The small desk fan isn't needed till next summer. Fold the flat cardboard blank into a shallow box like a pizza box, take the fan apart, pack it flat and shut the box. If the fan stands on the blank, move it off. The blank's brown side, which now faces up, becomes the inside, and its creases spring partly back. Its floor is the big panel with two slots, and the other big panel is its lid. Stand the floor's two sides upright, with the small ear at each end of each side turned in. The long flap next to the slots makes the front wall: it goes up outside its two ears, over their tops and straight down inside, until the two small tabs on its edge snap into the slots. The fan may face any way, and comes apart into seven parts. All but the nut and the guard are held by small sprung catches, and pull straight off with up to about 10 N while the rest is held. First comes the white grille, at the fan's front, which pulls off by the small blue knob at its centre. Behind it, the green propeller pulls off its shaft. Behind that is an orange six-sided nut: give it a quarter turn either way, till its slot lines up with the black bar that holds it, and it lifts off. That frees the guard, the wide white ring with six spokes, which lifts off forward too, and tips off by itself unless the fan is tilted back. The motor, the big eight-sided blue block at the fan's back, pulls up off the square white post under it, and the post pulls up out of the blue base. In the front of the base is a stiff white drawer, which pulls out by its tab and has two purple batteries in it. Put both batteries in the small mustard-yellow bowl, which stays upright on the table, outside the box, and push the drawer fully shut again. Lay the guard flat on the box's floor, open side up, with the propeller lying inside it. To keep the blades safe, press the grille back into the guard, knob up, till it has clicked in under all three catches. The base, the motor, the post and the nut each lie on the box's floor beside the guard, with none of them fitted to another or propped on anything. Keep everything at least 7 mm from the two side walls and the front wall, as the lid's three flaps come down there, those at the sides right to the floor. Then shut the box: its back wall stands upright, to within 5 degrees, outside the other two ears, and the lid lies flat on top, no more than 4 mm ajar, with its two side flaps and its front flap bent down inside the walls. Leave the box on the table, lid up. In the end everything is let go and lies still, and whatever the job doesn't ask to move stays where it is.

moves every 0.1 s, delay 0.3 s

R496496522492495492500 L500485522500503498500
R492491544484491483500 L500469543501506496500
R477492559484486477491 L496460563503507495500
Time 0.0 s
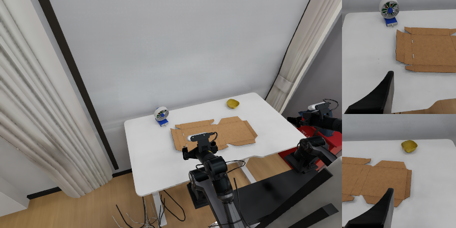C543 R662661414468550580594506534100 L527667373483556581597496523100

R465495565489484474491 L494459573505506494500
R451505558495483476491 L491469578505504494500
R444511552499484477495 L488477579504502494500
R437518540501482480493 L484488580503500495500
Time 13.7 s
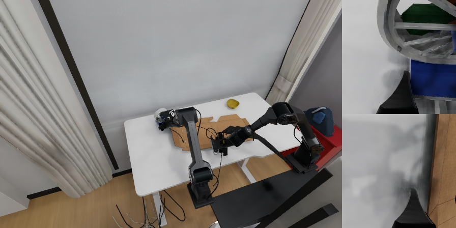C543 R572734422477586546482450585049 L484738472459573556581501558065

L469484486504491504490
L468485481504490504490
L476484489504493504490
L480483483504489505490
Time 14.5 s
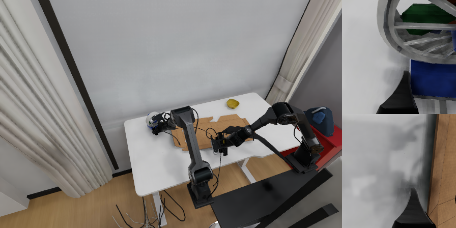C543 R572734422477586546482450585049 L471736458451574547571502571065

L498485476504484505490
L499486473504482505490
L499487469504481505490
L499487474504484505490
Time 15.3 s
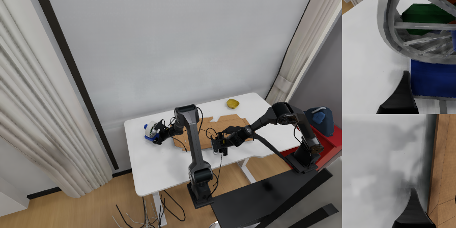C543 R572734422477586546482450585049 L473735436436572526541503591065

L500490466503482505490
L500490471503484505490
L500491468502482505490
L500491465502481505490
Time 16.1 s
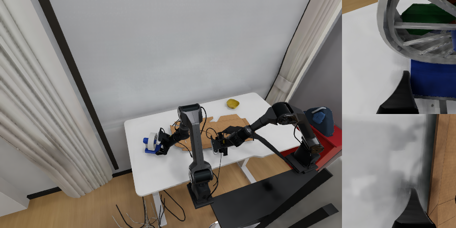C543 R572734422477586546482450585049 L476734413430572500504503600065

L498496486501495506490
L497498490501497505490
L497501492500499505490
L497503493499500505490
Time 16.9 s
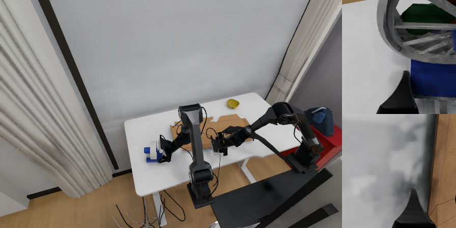C543 R572734422477586546482450585049 L479737401430571490488502599065

L495504501499501505490
L495501501499501505490
L495498501499501505490
L495498501499501504490
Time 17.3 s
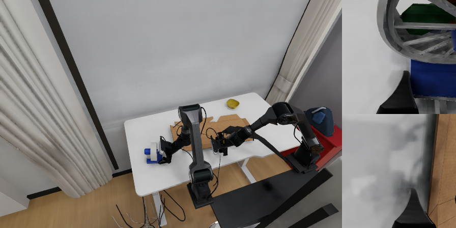C543 R572734422477586546482450585049 L479739400430571491488502599065

L496498501499502504490
L496498501499502504490
L496498501499501504490
L496498501500501503490
L497498502
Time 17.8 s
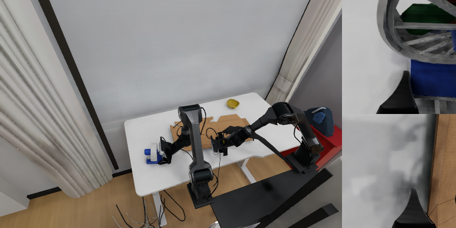C543 R572734422477586546482450585049 L479739400429570490488502599065

L498498502
L498498501
L499498501
hold
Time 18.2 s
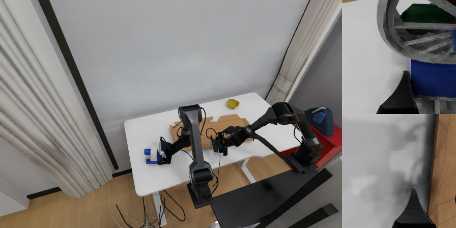C543 R572734422477586546482450585049 L478739400428568491489502599065

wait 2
L500502501
L500504501
L500503501500500500506
L500501502
L500500503500500500514
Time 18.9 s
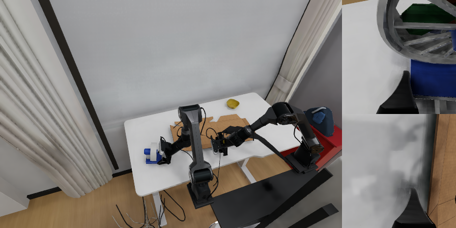C543 R572734422477586546482450585049 L478739400427568491489502599065

L500500503500500500510
L503499510500500499525
L509500516500501497520
L509501520499503497511
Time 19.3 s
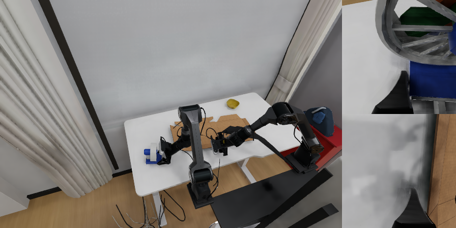C543 R572734422477586546482450585049 L477739400426567491489502599073

L507502521499505497500
L504503521500506497500
L502504523500507497500
L502505524500508496500
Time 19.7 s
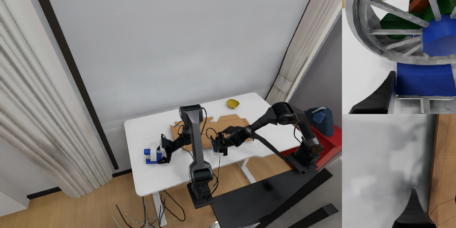C543 R572734422477586546482450585049 L478737405425566492491502600096

L503506525500509496500
L504507518499507496500
L505508511499505496500
L519496509504512488490
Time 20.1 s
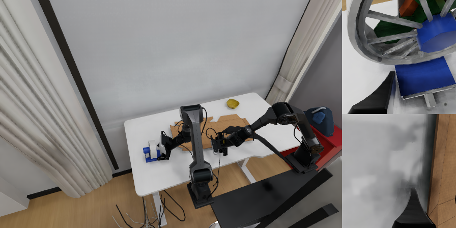C543 R572734422477586546482450585049 L477736411424565496496501600096

L532483509509520481490
L545474515512526476484
L550472515513528475488
L554476518511529475483
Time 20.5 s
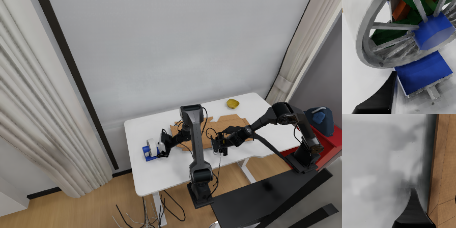C543 R572734422477586546482450585049 L478734415426568504504499600090

L557478521510530475488
L561482523506532477483
L563485523502533478487
L562492523497535481482
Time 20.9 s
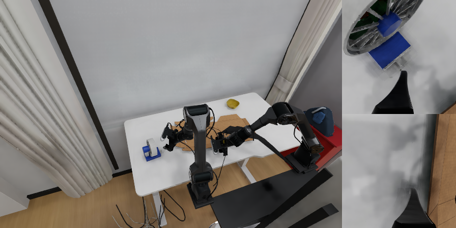C543 R572734422477586546482450585049 L492723421450579535532480593068

L561495525494535482488
L558500525491536485483
L555505523488537488488
L552515517483537492484
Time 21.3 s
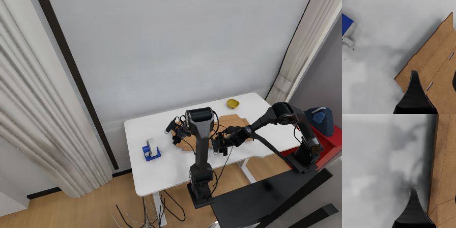C543 R572734422477586546482450585049 L510717430482585550556467576044

L549521513480537495489
L543528507477534498485
L538533503475533501490
L532538498474530504486
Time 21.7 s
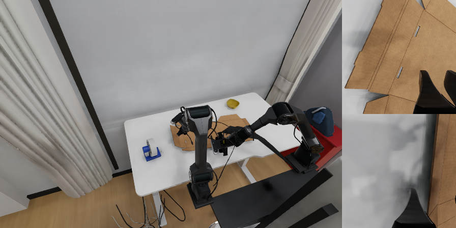C543 R572734422477586546482450585049 L525718440510590543578466553023

L526541494474528506490
L516539490481518504500
L508536488487510502500
L503527486491504500500
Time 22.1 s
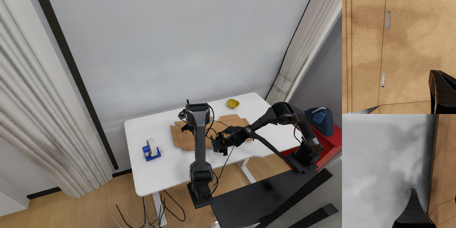C543 R572734422477586546482450585049 L536728446518597517593478528000

L501519486493502500500
L501514487494502499500
L501513487494502499500
L501511487494502499500
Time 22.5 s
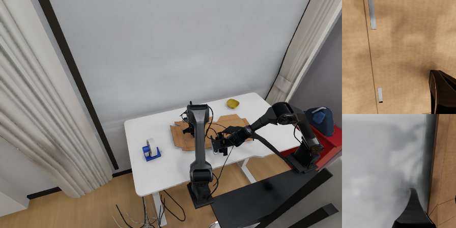C543 R572734422477586546482450585049 L539739444516599504596484521000

L501511487494502499500
L501511488494502499500
L501511488494502499500
L501511487494501499500
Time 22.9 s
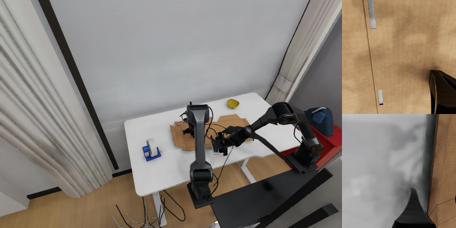C543 R572734422477586546482450585049 L539739444516599504597484520000

L501511487494501499500
L501511488494501499500
L501511488494501499500
R497502506 L501511487494501499500
R495504511 L501511488494501499500
R495504511 L501511488494501499500
R495504513 L501511487494501499500
R496503513 L501511487494501499500
R497503513 L501511488494501499500
R497503513 L501511488494501499500
R497503512 L501511488494501499500
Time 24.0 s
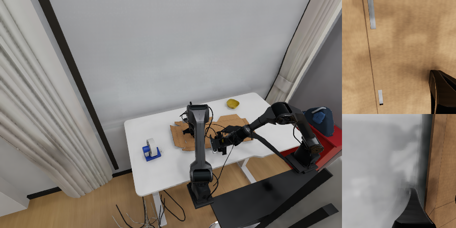C543 R571734424477586546481450585049 L539739444516599504597484520000

R498503509 L501511488494501499500
R499502505499502500484 L501511487494501499500
R499501504499502500484 L501511487494501499500
R499500503499502500475 L501511487494501499500
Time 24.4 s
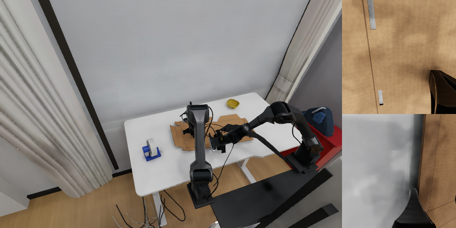C543 R570734427477586546480450584050 L539739444516599504597484520000

R499498503499502500482 L501510487494502499500
R499497504500502500475 L501510486494502499500
R499497504500502501482 L501510486494501499500
R498496504500502501494 L501510486494501499500
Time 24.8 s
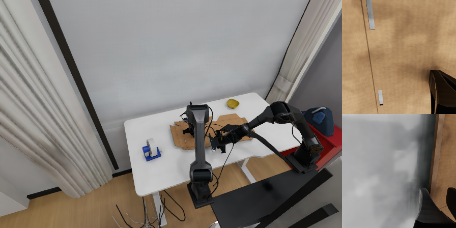C543 R570735427477587545480451585022 L539739444516599504597484520000

R501503499 L501510486494501499500
R501503500 L501510486494501499500
R501503500 L501510486494501499500
R501503500 L501510486494501499500
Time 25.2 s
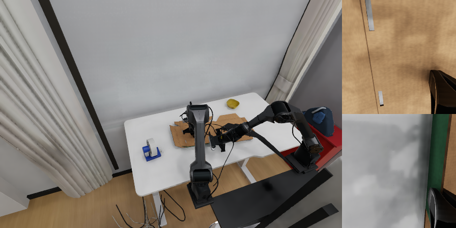C543 R570733429478586546483450585002 L539739444516599504597484520000

R501503500 L501510486494501499500
R500502500 L501510486494501499500
R500502500 L501510486494501499500
R500502501492500498499 L501500493497501500500
R500501503485500497499 L500489499501500500500
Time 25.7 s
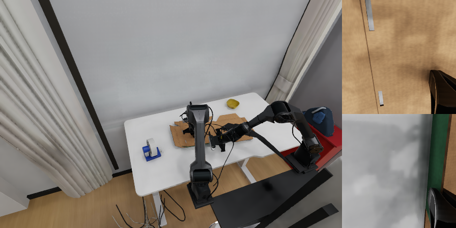C543 R570733429478586546483450585002 L539739444516599504597484520000

R499501502480499496499 L499476496500500500514
R499501502478499496499 L498462493500500500508
R500502501484500497499 L499464492
R500502501483500497499 L497466485
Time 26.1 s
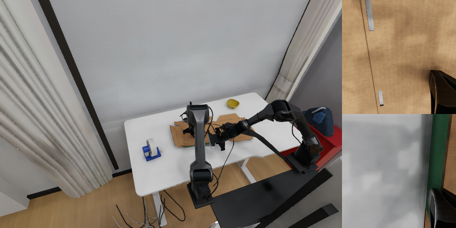C543 R570733429480591537482459589002 L539739444516599505597484520002

R500502502481501496499 L496467478496500500505
R503503498481500496499 L492473467495499501515
R507503494484500496499 L489480460494497503513
R513504489490499497499 L487491453494496504516
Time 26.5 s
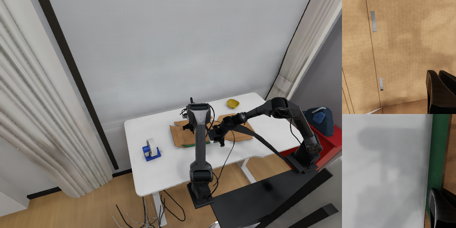C543 R569732431484597518480479596002 L538728445515598509597483519008

R518505485495498497499 L487498451494496504511
R517505485497499497499 L491500461496498503505
R519505484498500497499 L489500465497497503511
R519505483498500498499 L488500462498497504511
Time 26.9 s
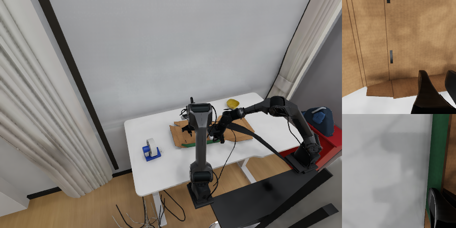C543 R570732431484599504478493597002 L535723433512599505597487523030

R517505484 L490499467497497503505
R518505484498499498499 L489500465497497503510
R519505482498499497499 L488501462497496504510
R517505484498499497499 L490501466497497503505
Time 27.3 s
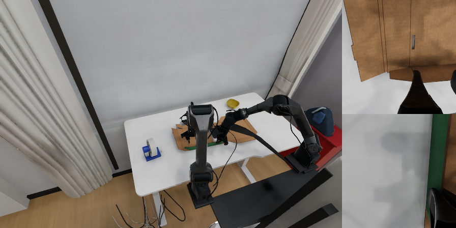C543 R574732427485599503476494597002 L532724421508600503597492525042

R518505483499500497499 L489501465497496504511
R519505483499500497499 L489501466498497504511
R518505484 L489501466498497503505
R520504484499500497499 L493500477498498502500
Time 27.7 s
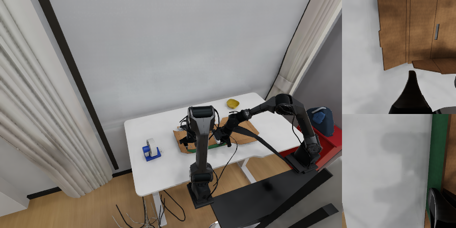C543 R578732424485599502473494596002 L529725411504600501596496528054

R521504484499499498499 L496498487
R519504485 L498497493
R516504487 L499497494
R515504488498500497499 L499498494
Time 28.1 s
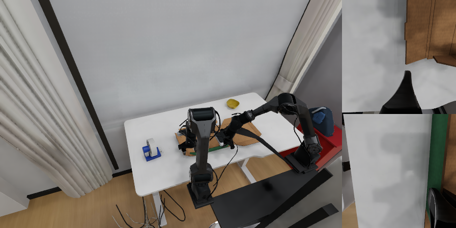C543 R582732420485599502471494596002 L527726403501600500595499531062

R515504488498500497499 L499498494
R515504488499500497499 L499498494
R514504488499500497499 L499499495
R512505491499501497499 L500499496
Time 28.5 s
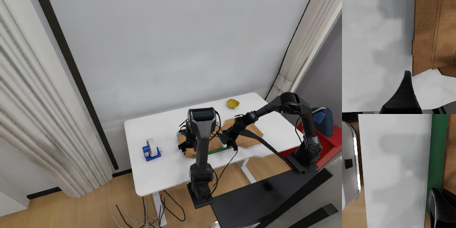C543 R585732417484599501469494595002 L526725403501600501595499531062

R510506493499501497499 L500500497
R509507494499501497499
R509508495499502497499
R509507495499502497499
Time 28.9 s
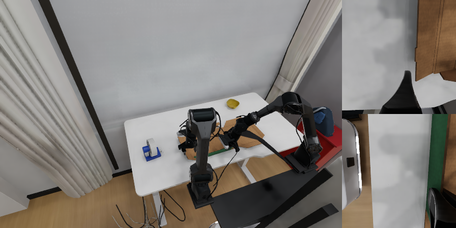C543 R587732415484599501468494595002 L526725402500600500595499531062

R509507495499502497499
R509507495499501497499
R509507495499502497499
R509507495499501497499
R509507494499501497499
R509507495499502497499
R509507495499501497499
R509507495499501497499 L499508503499499500500
R509507495499501497499 L498517505
R509507495499501497499 L498523507499498500500
R509507495499502497499 L497526511
R509507494499501497499 L497526514502498500500
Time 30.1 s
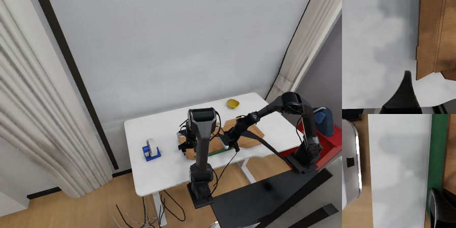C543 R587732415484599501468494595002 L526726401500600498595500531062

R509507495499501497499 L497525515502498500500
R509507495499502497499 L504514515502498500500
R509507495499501497499 L510504515
R509507495499501497499 L515497514
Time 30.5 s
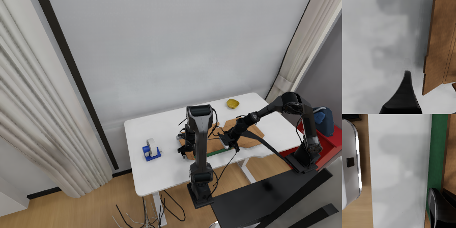C543 R587732415484599501468494595002 L526734402501600496594501533062

R509507495499502497499 L518495513
R509507495499501497499 L519495512
R509507495499501497499 L519494512502500499500
R509507495499501497499 L521496513
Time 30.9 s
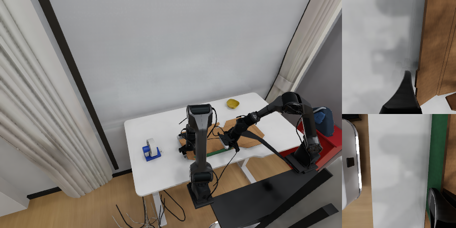C543 R587732415484599501468494595002 L528736405501600497594500535062

R509507495499501497499 L521499513
R509507495499501497499 L521500514502499499495
R509507495499501497499 L521502514502499499495
R509507495499501497499 L516502511
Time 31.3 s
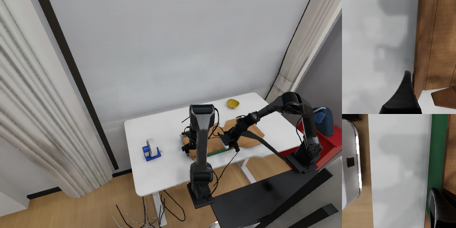C543 R587732415484599501468494595002 L532735406500600497594501534062

R509507495499501497499 L510502508
R508507495499501497499 L502501504
R508507495499501497499 L496500502
R509507495499501497499 L492500500501500499505
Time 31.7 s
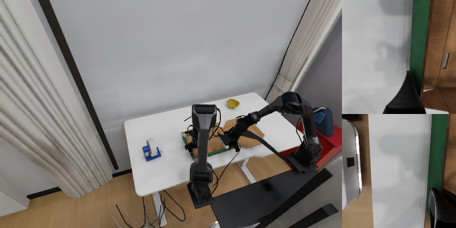C543 R587732415484599501468494595002 L536734408500600497594501534058

R509507495499501497499 L488499498501500499505
R508507495499501497499 L492483497501500499496
R508507495499501497499 L498467498
R509507495499501497499 L505471489501500499481
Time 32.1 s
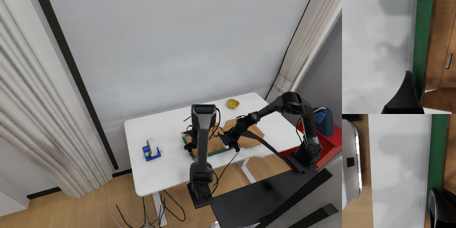C543 R587732415484599501468494595002 L535734408500600496594501534061

R509507495499501497499 L510484479500500499483
R509507495499501497499 L515498471500500499471
R509507495499501497499 L518504468500500499478
R508507495499501497499 L517508471501499499472
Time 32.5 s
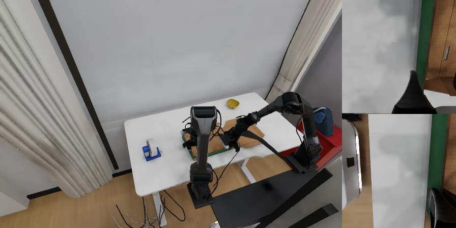C543 R587732415484599501468494595002 L533726406500600499594500535045

R509507495499501497499 L516510476502499499480
R508507495499501497499 L511519489502499500495
R509507495499501497499 L507526499
R509507495499501497499 L502521513
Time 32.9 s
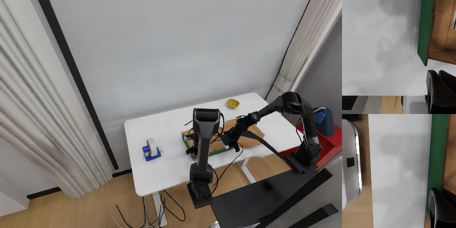C543 R587732415484599501468494595002 L538727394500600496594501534003

R509507495499501497499 L498512521
R508507495499501497499 L495504528
R509507495499501497499 L494502531
R509507495499501497499 L496502520
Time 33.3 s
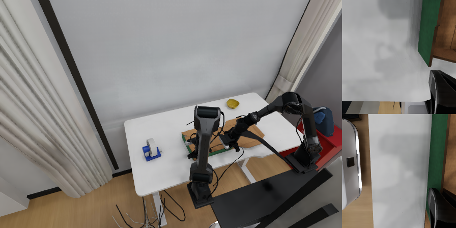C543 R587732415484599501468494595002 L539734393500600497593501535000

R508507495499501497499 L498501518
R508507495499501497499 L500501518
R509507495499501497499 L500501519
R509507495499501497499 L501501514
